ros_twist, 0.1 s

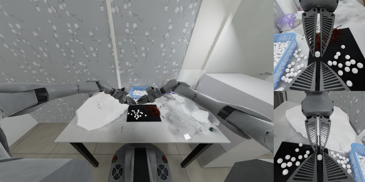R 431 12 96, 16 77 -62, 97 0 26, 13. L 434 48 76, 19 -70 -68, -97 -1 -26, 7. Base. Camera -117 23 576, 84 1 -54, 0 -100 0

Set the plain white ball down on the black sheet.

right_twist: {linear: {x: 0.000, y: 0.000, z: 0.000}, angular: {x: 0.00, y: 0.00, z: 0.00}}
right_gripper: {position: 0.010}
left_twist: {linear: {x: 0.005, y: 0.000, z: 0.005}, angular: {x: 0.00, y: 0.00, z: 0.00}}
left_gripper: {position: 0.003}
cmd_vel: {linear: {x: 0.000, y: 0.000}, angular: {z: 0.00}}
